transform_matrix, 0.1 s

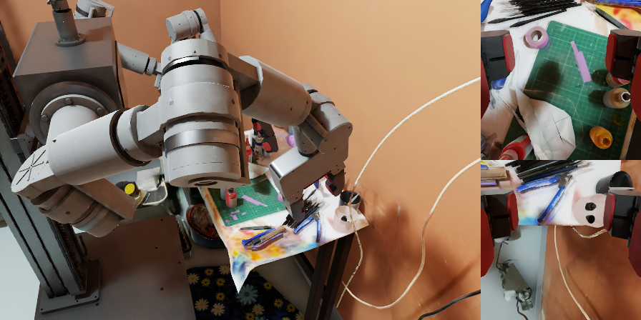R 539 -250 167, 33 30 -90, 91 15 38, 106. L 450 -5 157, 25 -51 -82, -93 -37 -6, 106. Camera 139 -895 884, 22 75 -62, 96 -27 0
right matrix: -0.250 0.910 0.330 0.539 0.943 0.151 0.297 -0.250 0.221 0.385 -0.896 0.167; gripper: 0.106
left matrix: 0.279 -0.926 0.254 0.450 -0.778 -0.373 -0.506 -0.005 0.564 -0.056 -0.824 0.157; gripper: 0.106

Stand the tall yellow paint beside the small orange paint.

right matrix: -0.250 0.910 0.329 0.539 0.942 0.151 0.298 -0.250 0.222 0.385 -0.896 0.167
left matrix: 0.270 -0.947 0.173 0.447 -0.860 -0.318 -0.399 0.020 0.433 -0.041 -0.900 0.164
